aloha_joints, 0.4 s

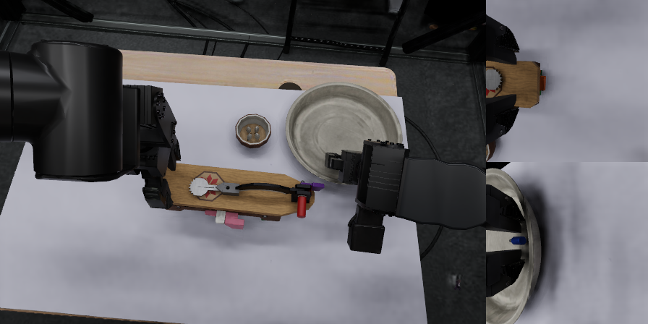R joints -86 -51 108 -112 52 -7 60, 495 -166 40, 49 -1 -87, 3 100 1, 24. L joints -132 37 -132 -122 -109 -53 29, 390 163 137, 2 -6 -100, 100 -2 2, 43. Camera 155 21 759, 41 3 -91, 7 -100 0
[-2.296, 0.644, -2.301, -2.126, -1.899, -0.925, 0.508, 0.52, -1.504, -0.891, 1.880, -1.960, 0.904, -0.129, 1.049, 0.29]

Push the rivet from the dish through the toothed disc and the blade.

[-2.296, 0.644, -2.301, -2.126, -1.899, -0.925, 0.508, 0.53, -1.504, -0.892, 1.881, -1.959, 0.905, -0.134, 1.047, 0.00]
